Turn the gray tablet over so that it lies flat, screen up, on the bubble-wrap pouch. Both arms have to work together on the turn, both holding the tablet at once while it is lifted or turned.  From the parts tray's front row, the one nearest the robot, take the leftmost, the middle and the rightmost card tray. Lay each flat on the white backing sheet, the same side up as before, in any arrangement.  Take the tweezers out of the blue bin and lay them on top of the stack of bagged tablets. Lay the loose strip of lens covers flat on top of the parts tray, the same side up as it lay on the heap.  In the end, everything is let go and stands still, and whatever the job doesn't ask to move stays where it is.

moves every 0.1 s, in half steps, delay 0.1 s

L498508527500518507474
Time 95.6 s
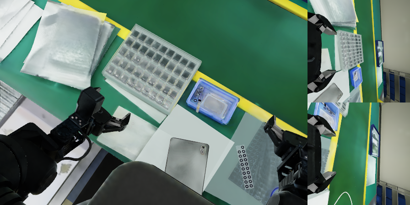C576 R595694280531559575592501461107e540659167 L472695295551560561576501435107e394632201

L496514551499534514474
L490512576503550521479
L492514577502560522495e433506668
L489516579503562524500e440488680
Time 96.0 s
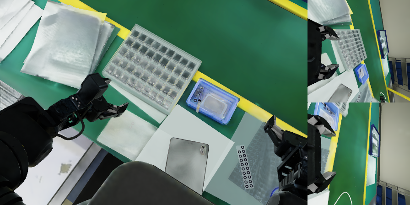C576 R595694280531559575592501461107e540659167 L471699304561568540550506414081e386635223

L489516579504562526500
L491520575504562526500
L492524572504564526500
L491528571501562525500
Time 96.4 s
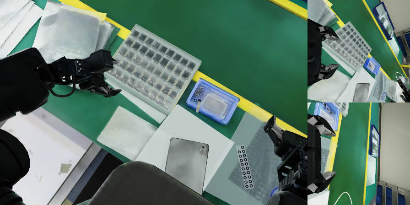C576 R595694280531559575592501461107e540659167 L469704317560579512505511401081e380630255

L491530571501562525500
L492534568501562525500
L494540564503562524500
L499540549503544517500
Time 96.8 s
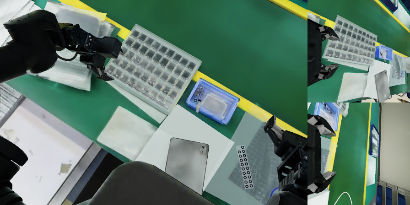C576 R595694280531559575592501461107e540659167 L467712328545588487458508410081e388628276

L503540533502528511500
L504524514499512505500
L502508508
L502498503
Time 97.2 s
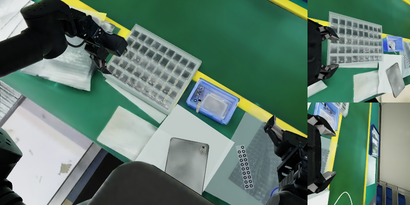C576 R595694280531559575592501461107e540659167 L467717332539590482448506415081e395632282

hold
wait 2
L503514501
L502528503
L499528503
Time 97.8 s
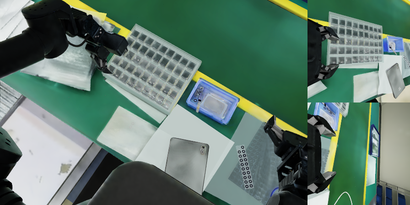C576 R595694280531559575592501461107e540659167 L467719332539590482447505415081e397633282

L499520503
L502510508
L504504511
L505504513
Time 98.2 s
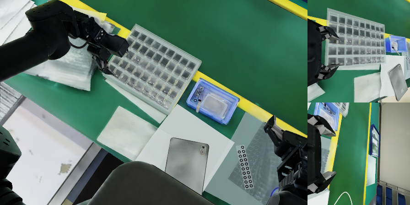C576 R595694280531559575592501461107e540659167 L468721334539590482448505415081e399634283

L505504513
L502498508
L499492503
L492494491
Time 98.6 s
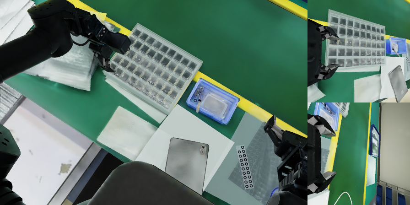C576 R595694280531559575592501461107e540659167 L469721335539590482448505415081e400635283

L486496485
L486500485
L490502492
L493506497
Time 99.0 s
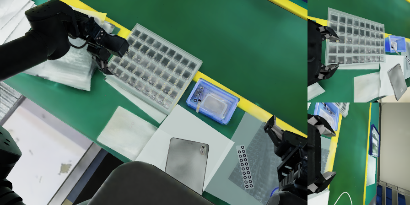C576 R595694280531559575592501461107e540659167 L467721332539590482447505415081e398634282

L496508500
L496512500497500502500
L497510499
L500508500
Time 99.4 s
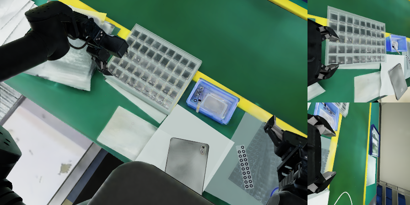C576 R595694280531559575592501461107e540659167 L467722332538590480447504415081e398634282

L496502498501500502480
L492498495501500502480
L492498498501500502484
L496504500502500499493
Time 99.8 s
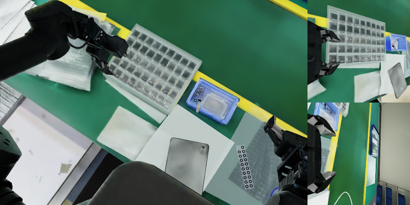C576 R595694280531559575592501461107e540659167 L467721332538590480447504415068e398634282

L496504500500500500493
L496504500500498500493
L496504500
L496504500
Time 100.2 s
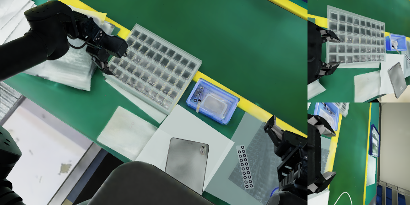C576 R595694280531559575592501461107e540659167 L467721332538590480447504415068e398634282

L496504500
L496504500
L497504499
L497504499
L496504500
L496504500
L497504499
L496498500496500505504
L496492500489500509500
L498490501482500513500
L503490505478500513500
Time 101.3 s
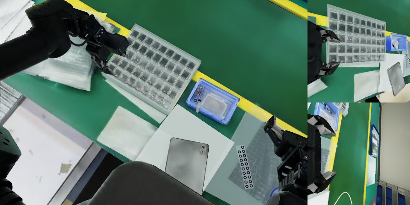C576 R595694280531559575592501461107e540659167 L466720331533591474447495415068e401634284

L505492509479500512500
L507492512481500511500
L508492514485500509500
L509492515488500507504
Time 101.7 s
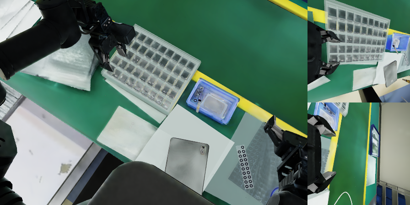C576 R595694280531559575592501461107e540659167 L466719332525588460448477417066e409635289

L507494515490500506500
L507494515491500508504
L505494513489498509500
L506496510488498507504
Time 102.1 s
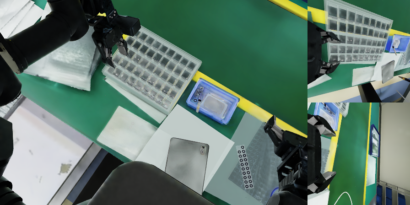C576 R595694280531559575592501461107e540659167 L467718334520586453450467420061e416635292

L505496509490500506500
L504498507491500505504
L502498503e511490514
L501500502500500500504e500490507
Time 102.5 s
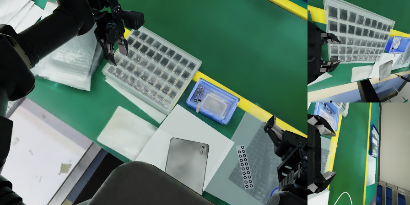C576 R595694280531559575592501461107e540659167 L468717335518583447452461422055e421635295

hold
L498502501501502502504
hold
hold
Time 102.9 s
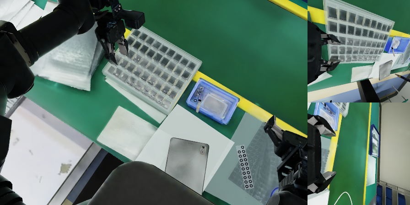C576 R595694280531559575592501461107e540659167 L468717335518583448451461422051e421634296

L497502499
L497504499
L497504499
L497502499
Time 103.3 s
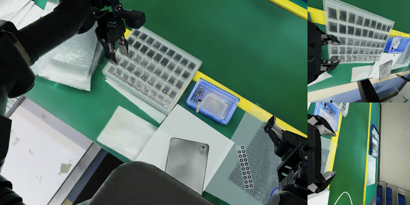C576 R595694280531559575592501461107e540659167 L468717335518583447451461422050e422634296

hold
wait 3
L499502503
hold
hold
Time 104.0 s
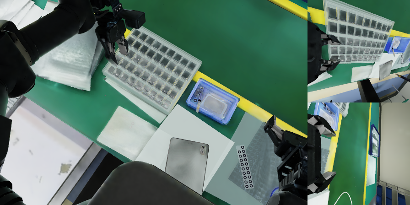C576 R595694280531559575592501461107e540659167 L468717336518583447451461422050e422634296

hold
hold
L497494499
L497486499
L495482496512500493500
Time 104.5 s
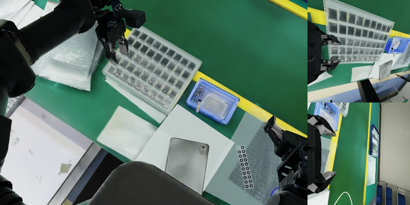C576 R595694280531559575592501461107e540659167 L468717336517583447451461422049e420634296

L497482495523500484500
L485486483531502489500
L479492473535504496500
L480502470537506499500e414466470
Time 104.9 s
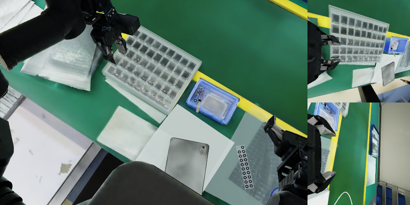C576 R595694280531559575592501461107e540659167 L466714334523591467449482416048e406631290

L479510473538504501500e430468472
L483514480532504514490
L487516487528504523490
L501512495517504517469
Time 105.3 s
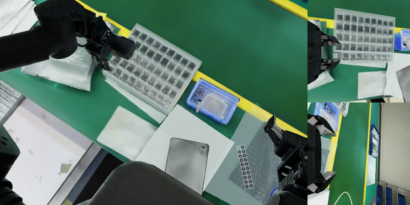C576 R595694280531559575592501461107e540659167 L462717332516598489448499414043e396628286

L505512490507502512474
L505504497503500505469
L507498496500500500482
L505498497499500498492
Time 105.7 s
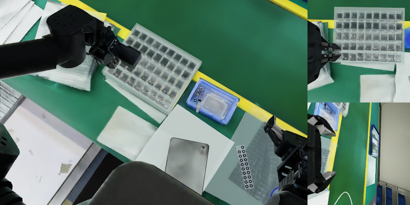C576 R595694280531559575592501461107e540659167 L462719332508600495447500415005e397629286

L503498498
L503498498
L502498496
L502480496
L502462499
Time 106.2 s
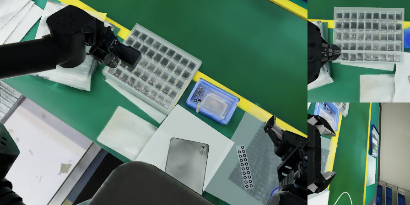C576 R595694280531559575592501461107e540659167 L462718331509599494448500415002e397629286

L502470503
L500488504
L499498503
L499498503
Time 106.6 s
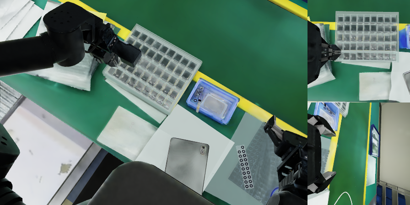C576 R595694280531559575592501461107e540659167 L463715331509599494447500415001e396627286

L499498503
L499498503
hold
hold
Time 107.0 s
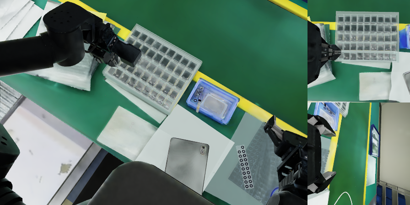C576 R595694280531559575592501461107e540659167 L463714331509599494447500415001e395627286

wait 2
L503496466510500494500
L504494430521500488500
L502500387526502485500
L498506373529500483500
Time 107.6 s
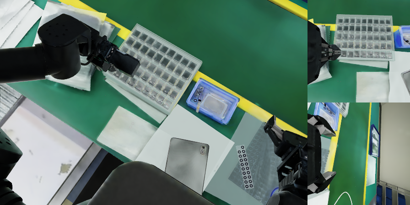C576 R595694280531559575592501461107e540659167 L464712322517598510449518416001e388625281

L498510361526500482500
L497512359526500482500
L499520358526500482500
L500530353525500483500
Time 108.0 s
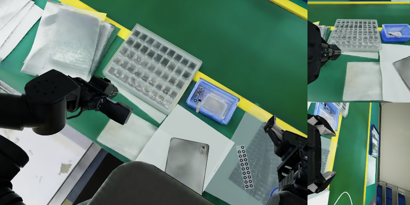C576 R595694280531559575592501461107e540659167 L465712303529590532454543422001e381624270

L499546363523500484500
L498558373520500483500
L492564414513500490500
L491564447505500497500
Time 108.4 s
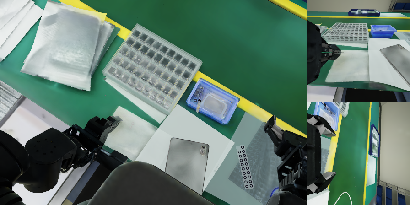C576 R595694280531559575592501461107e540659167 L466721279541577549461563433001e379631254

L496540481
L498524489
L500500500
L500500500500500500500
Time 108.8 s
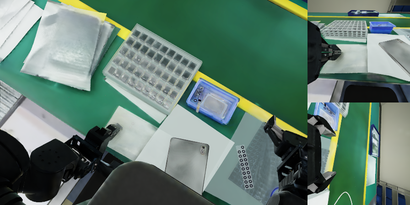C576 R595694280531559575592501461107e540659167 L466723278542575551462565435001e380633250

L500500500
hold
L501496497
L500500496
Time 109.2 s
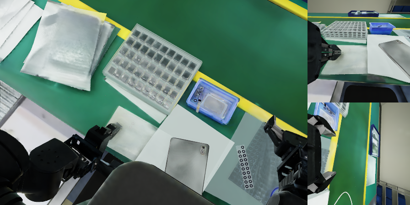C576 R595694280531559575592501461107e540659167 L466723279542575551462565435001e380633250

L500500496
L500502496
L500502496
hold
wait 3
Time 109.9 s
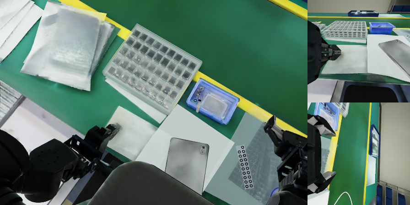C576 R595694280531559575592501461107e540659167 L466723278542575551462565435001e380633250

L499504498500500500514
L499508498498500501509
L500510496498500501506
L501510497
L502506499
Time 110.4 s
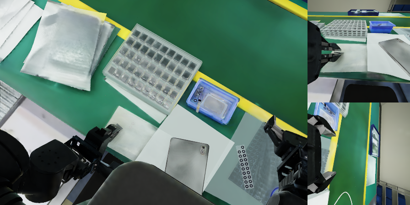C576 R595694280531559575592501461107e540659167 L466725277541576550461565434009e380633250

hold
hold
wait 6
L493488492
L485474483
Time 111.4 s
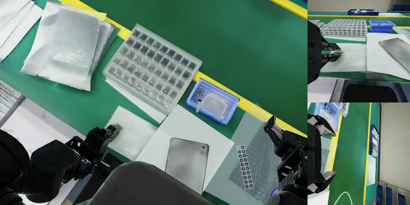C576 R595694280531559575592501461107e540659167 L466725277541576550462565434009e380633250

L498454501489502502540
L514444524480504502540
L540442571472506500540
L554452594465508500540
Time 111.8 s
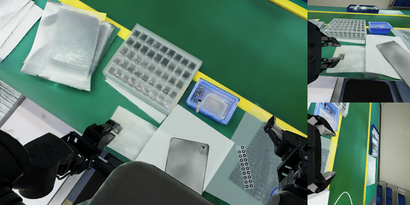C576 R595694280531559575592501461107e540659167 L467717278540585536458551425051e379628258

L567454619467510499530
L568462618467510499517
L565474624468508501500
L565482624466506502500
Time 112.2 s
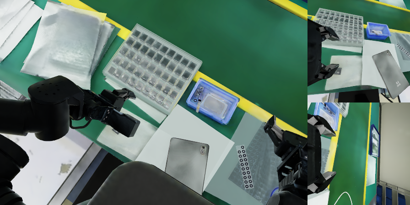C576 R595694280531559575592501461107e540659167 L478713294540591509452530417080e383627271

L565494617468506501500
L561504610469506500500
L543520575478504499500
L528528551490500499500
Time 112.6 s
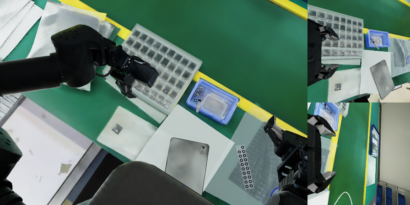C576 R595694280531559575592501461107e540659167 L490714316539591484447508415080e398634281

L511520519
L503506505
hold
hold
